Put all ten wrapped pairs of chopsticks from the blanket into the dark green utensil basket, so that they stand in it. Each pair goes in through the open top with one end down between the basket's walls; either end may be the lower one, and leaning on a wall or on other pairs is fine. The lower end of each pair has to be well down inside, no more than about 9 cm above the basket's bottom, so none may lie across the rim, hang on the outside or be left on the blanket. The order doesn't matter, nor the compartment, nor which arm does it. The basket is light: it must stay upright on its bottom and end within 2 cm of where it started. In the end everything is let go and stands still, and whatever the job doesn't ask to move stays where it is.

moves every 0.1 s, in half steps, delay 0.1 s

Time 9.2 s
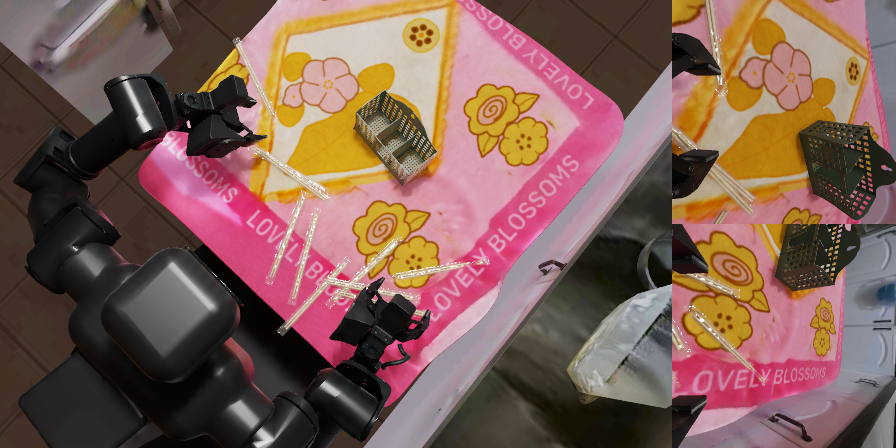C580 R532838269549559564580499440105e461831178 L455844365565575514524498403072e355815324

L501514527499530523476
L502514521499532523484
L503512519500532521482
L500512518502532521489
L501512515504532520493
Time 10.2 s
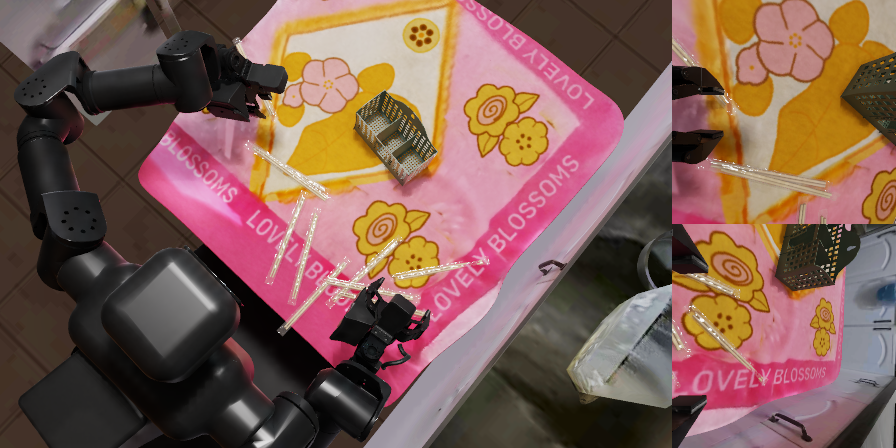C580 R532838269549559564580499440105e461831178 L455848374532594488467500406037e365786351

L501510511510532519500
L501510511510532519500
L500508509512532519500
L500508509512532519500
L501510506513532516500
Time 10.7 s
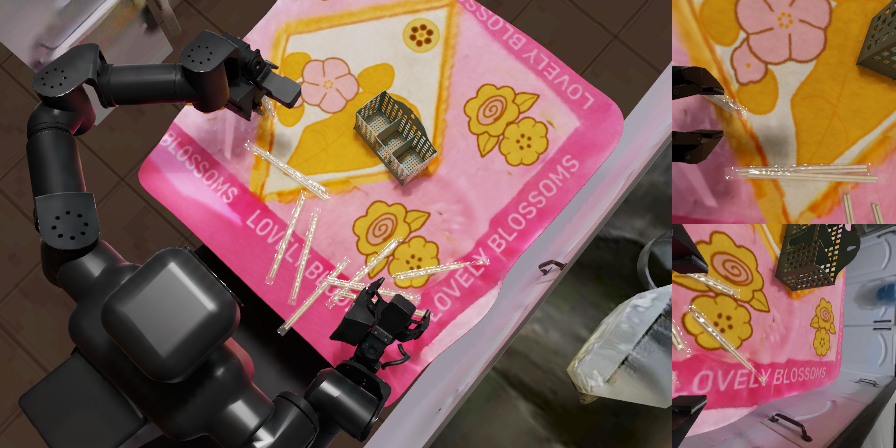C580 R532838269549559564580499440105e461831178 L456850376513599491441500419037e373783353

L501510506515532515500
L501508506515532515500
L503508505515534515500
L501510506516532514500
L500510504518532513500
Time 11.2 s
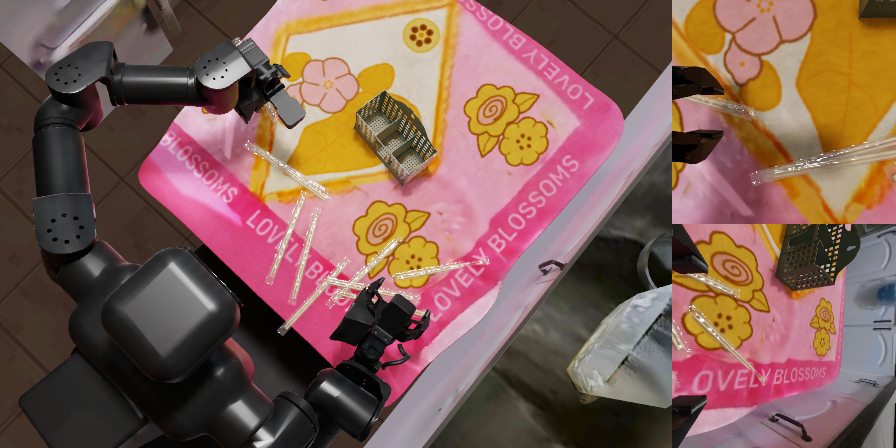C580 R532838269549559564580499440105e461831178 L456852379498600503420501440037e377781355

L500512504515526510500
L503512501511522508500
L502512504510518506500
L501508502506512503500
L500504500
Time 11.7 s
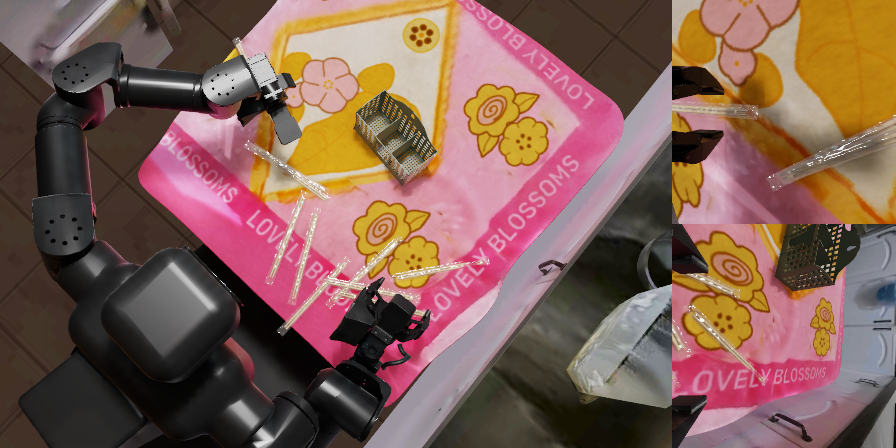C580 R532838269549559564580499440105e461831178 L456854380493599515410500456037e379781355

hold
hold
hold
R498502505 L500520500
R495504512 L500538500500498500500
R490510523 L496548497
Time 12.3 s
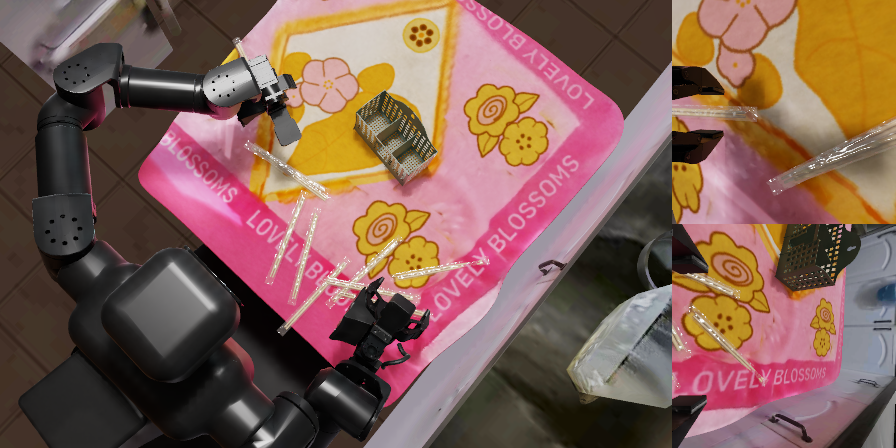C580 R532839270549559564580499440105e461831178 L457857380494598517409501458037e379781355

R485514535 L495542498
R480516543e520504508 L496530500
R477514546e526506511 L497520499
R482514543496496502500 L499510498498500501464
R479512545496494505500 L499506498498500501464
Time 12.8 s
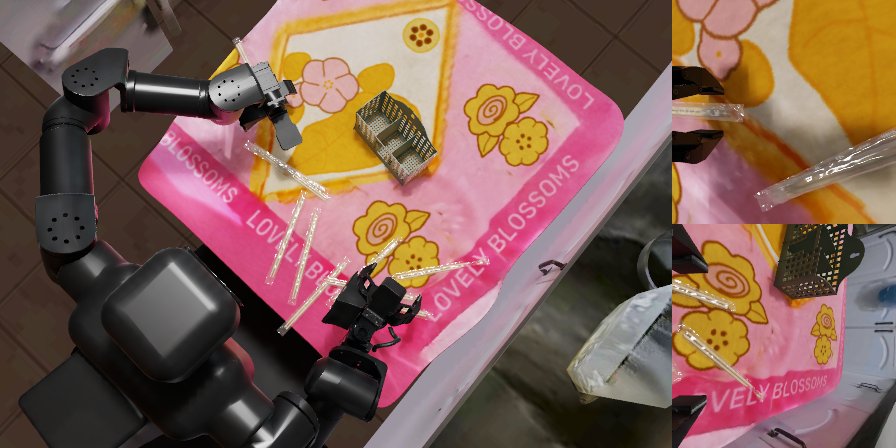C580 R528842278549560563580499439105e464832181 L456864380493598516410501457031e381784354

R478504548496494505500 L499504498500500500476
R479502550496494505500e532512551 L501502497500500500492
R479500550496494505500e533510553 L504480495495496498492
R481502546493494504500 L508460494489494497492
R479500545494494506500 L517436498481488490492
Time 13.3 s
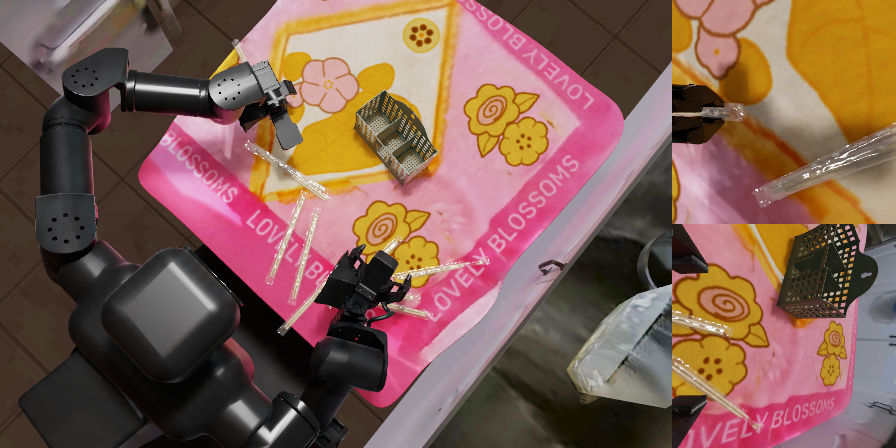C580 R523845288544566562582499443105e470835192 L456862379493599513410499456010e381784354

R477496546496494505500 L522426499475484486492
R493498529 L519444506484486491492
R493500526496498502500 L521446505484486491492
R483500532493496504500 L523440497477484487492
R485500528495494503500e539496522 L522446504485488488492
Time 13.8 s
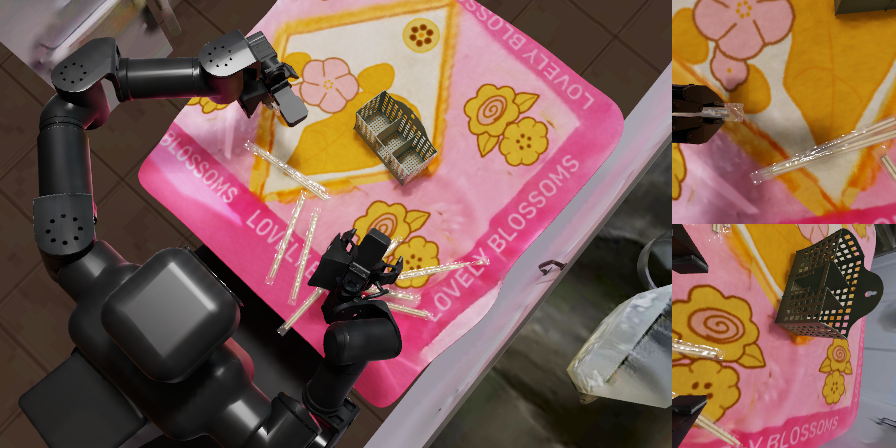C580 R518844297539570560584499446105e476835201 L461848378501600493416497446010e380780355

R492498527496496502485 L522446504485488490492
R484500529495496503485 L526440498480484488492
R479498529496494505488e526494527 L529442503484486486492
R481498528495494503483e528492528 L528444501484486486492
R483498527493496504487 L530438498481484485492
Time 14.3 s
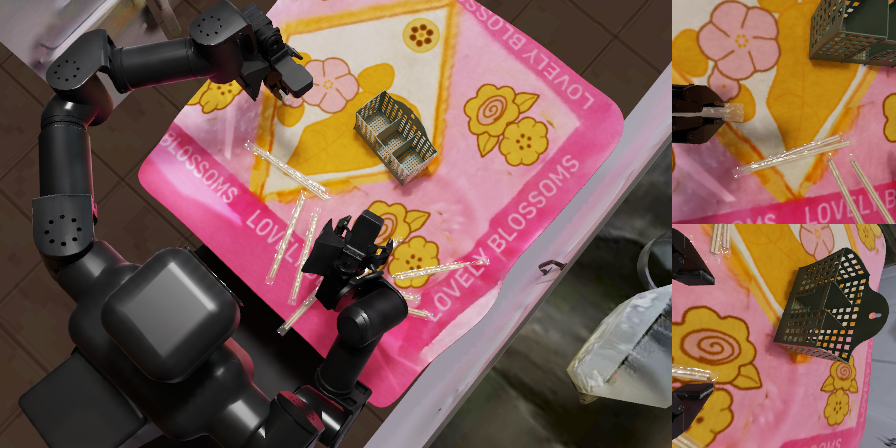C580 R514844303535573559586500449090e482834208 L466836377511597480422496438010e382778356

R480498526493496504490 L530440500485486488492e510478506
R478496527496494505482e526490527 L532442501485486488492e512478505
R474498527493494504484e535488522 L536440499483486484492
R480500522492494502488 L534446500485486485492
R476500524493492504480 L537442501485486485492
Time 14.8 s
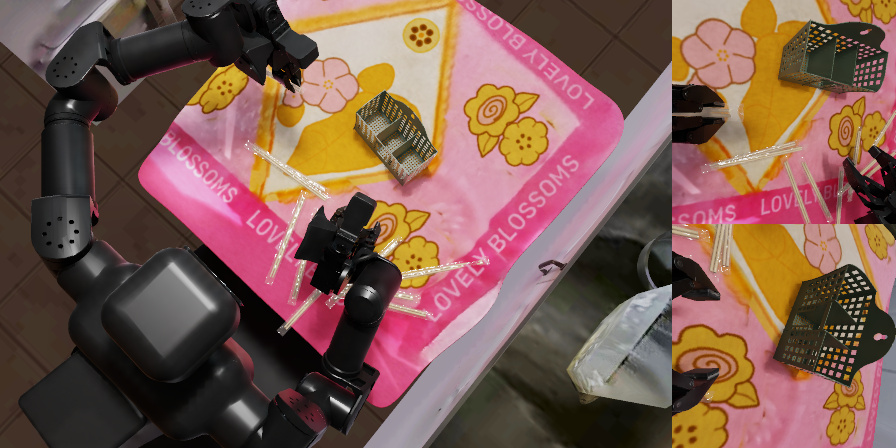C580 R508844309530578555588500453065e489832215 L474821376527590466430494429010e385774357

R475498522491494505482e599464491 L543438495484484483492
R478498518492494502487e606458487 L538444498487486484492
R481502512490492498487 L538446500486486482492
R471502513489490501489 L545444499483482482492
R479502511491494500492e561458513 L540450499485484485492
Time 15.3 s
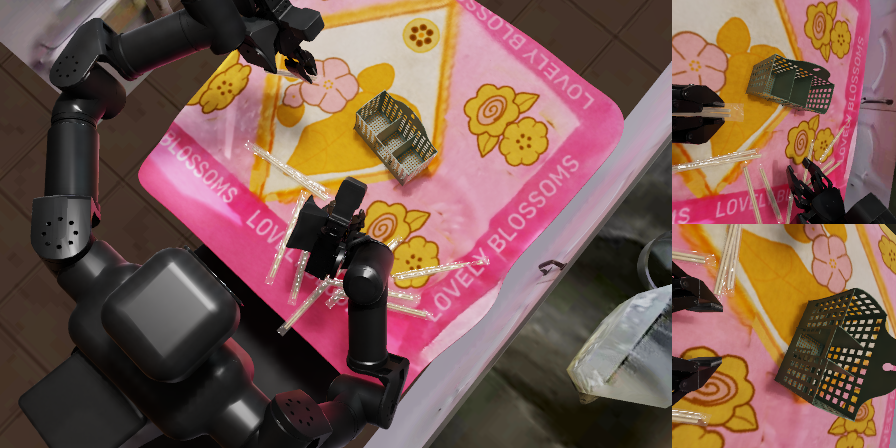C580 R501844314523583551591501458041e505824216 L484808375544580459439493421010e388773357

R480504509491494500500 L541452496487486484492
R473506505490492503500 L548448497485484481492
R480504504492494502500 L542456498488486481492
R482506500491494500500e533470514 L544460497488486481492
R477510499489492501500e531468515 L552456495485482481492
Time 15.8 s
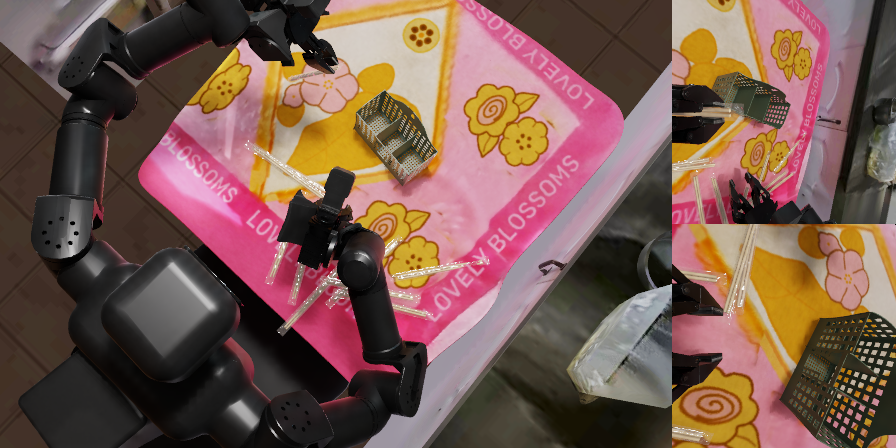C580 R495845315518587546593501462037e515817220 L495796374561567458449492414010e393774356

R481508499494494501500 L545464494489486483492
R480510497492494502500 L546468496488486481492
R476516493488492504500e519476515 L554466496486482478492
R482512496492494502500e525470514 L542472494489486483492
R487516493493494499500 L544476493491486482492
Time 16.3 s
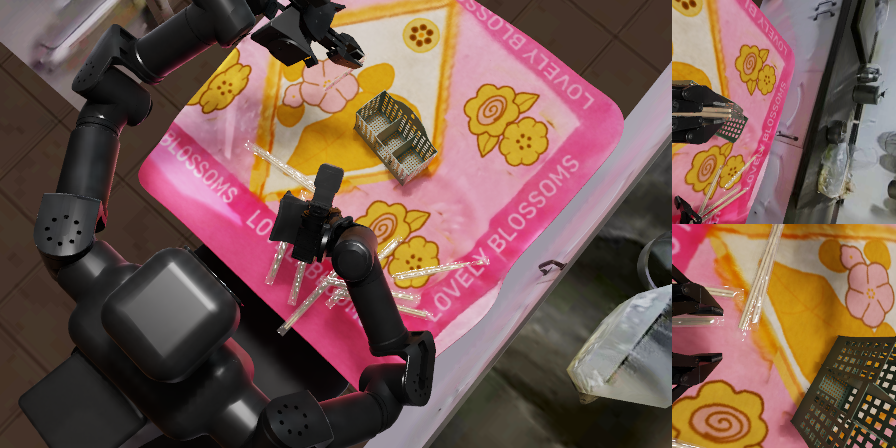C580 R489848314512591539595501468037e519811223 L508787373576552461460490409010e398778355

R481522490489494501500 L557474492490482476492
R482518491492494502500e517476511 L542482489491488482492
R486514494496496500500e523470508 L535488493494490485492
R494514492496498497500 L538488496495488482492
R489516492 L539492488493490483492
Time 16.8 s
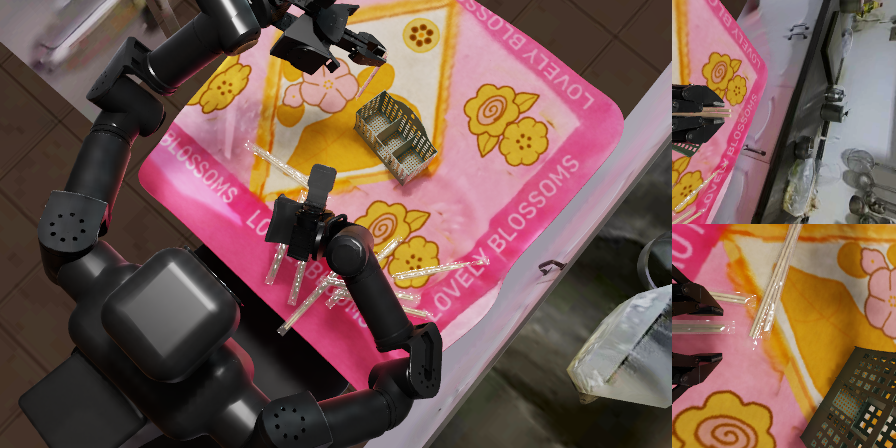C580 R485852312510593534596500471037e523806225 L520783372588536470471490405010e402784352

R490514494496498502500e514480504 L530494493493490488492
R494508497e521470505 L524494494495494491492
L520496494
L517498498500498496492
L513498500
